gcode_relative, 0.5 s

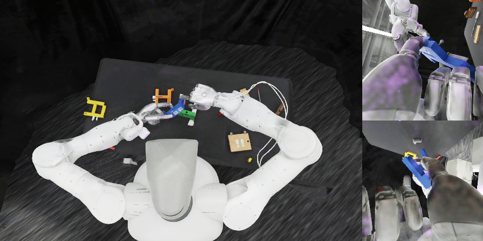R 438 -41 312, 24 49 -84, -47 -70 -54, 38, tips -48 -73 200, -45 -120 200, -24 -78 98, -3 -82 92, 18 -87 80. L 392 35 277, -10 -99 -6, 80 -5 -59, 50, tips -50 64 199, -50 126 200, -25 75 101, -5 78 96, 15 80 86. Camera 42 -27 1288, 30 1 -96, 2 -100 -1

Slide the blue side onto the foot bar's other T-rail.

T1 G91 G1 X-2.0 Y4.5 Z0.5 A0.5 B0.0 C-0.5 S36.8
T2 G91 G1 X-2.1 Y-3.5 Z-0.3 A-0.3 B0.0 C-0.8 S4.9
